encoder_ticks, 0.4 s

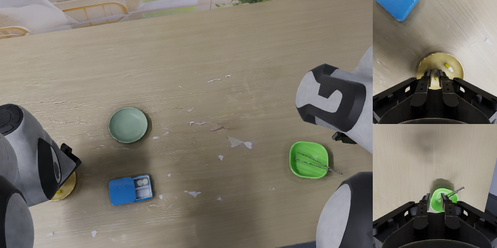R joints -36 -9 4 -156 1 147 12, 338 -434 133, 0 0 -100, -100 -1 0, 24. L joints -15 11 12 -156 -10 166 100, 394 219 23, -1 0 -100, -68 74 0, 16. Camera 48 -25 983, 40 -8 -91, -21 -98 0
1634,1942,2098,275,2061,3716,2181,24,1880,2171,2185,275,1931,3936,3181,16

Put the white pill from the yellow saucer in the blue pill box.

1634,1942,2098,275,2061,3716,2181,24,1881,2172,2184,276,1930,3936,3182,11
